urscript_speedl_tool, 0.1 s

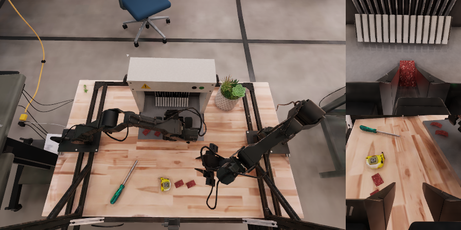R 120 820 125, -75 65 14, 19 0 98, 42. L 9 848 372, 1 64 77, 100 0 -1, 25. Camera 932, 1 91 41, 100 -1 0

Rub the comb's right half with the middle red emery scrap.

speedl(in_tool([0.030, 0.099, 0.001, -0.48, 0.04, 0.44]), a=5) # right
rq_move(120) # right
speedl(in_tool([0.014, -0.012, -0.018, 0.00, 0.00, 0.00]), a=5) # left
rq_move(119) # left
